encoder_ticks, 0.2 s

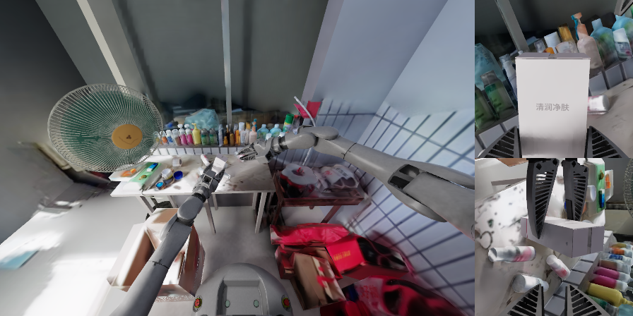R joints 3 -48 -59 -84 -29 35 31, 645 7 225, 38 73 -56, 19 54 82, 21. L joints 64 12 10 -105 13 7 -3, 638 139 143, 96 -22 -16, -27 -89 -37, 65. Base. Camera 54 25 678, 78 0 -62, 0 -100 0
2079,1504,1378,1089,1716,2446,2399,21,2780,2186,2161,857,2197,2125,2010,65,0,0,2048

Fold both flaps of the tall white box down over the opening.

2079,1492,1383,1081,1724,2450,2403,22,2799,2164,2116,868,2089,2101,1958,63,0,0,2048
